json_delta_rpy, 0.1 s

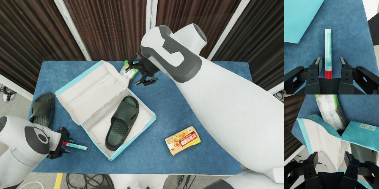R 598 68 195, -12 65 -75, -60 -65 -47, 55. L 302 342 38, -5 -27 -96, -99 14 2, 36. Camera 256 -8 868, 36 4 -93, 9 -100 -1

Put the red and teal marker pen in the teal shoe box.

{"left": {"position": {"x": 0.1, "y": -0.2, "z": -0.9}, "grip": 0.42}}
